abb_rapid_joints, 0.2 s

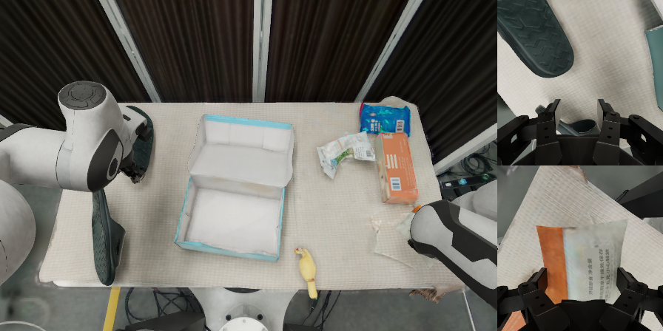R joints 10 -8 -37 -154 -9 146 76, 369 -427 138, -1 0 -100, -64 77 1, 80. L joints 31 -7 -23 -145 10 137 -22, 437 341 185, -4 16 -99, -39 -91 -13, 44. Camera 189 -9 903, 39 5 -92, 11 -99 -1
T_ROB_R: MoveAbsJ [9.9,-8.0,-36.5,-153.6,-8.7,146.5,76.0], vmax, fine, tool0;
T_ROB_R: g_MoveTo 80.1;
T_ROB_L: MoveAbsJ [31.2,-6.7,-23.0,-144.8,10.1,137.0,-21.7], vmax, fine, tool0;
T_ROB_L: g_MoveTo 43.9;

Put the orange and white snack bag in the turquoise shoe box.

T_ROB_R: MoveAbsJ [9.9,-8.0,-36.4,-153.8,-8.9,146.7,76.1], vmax, fine, tool0;
T_ROB_R: g_MoveTo 80.0;
T_ROB_L: g_MoveTo 44.0;
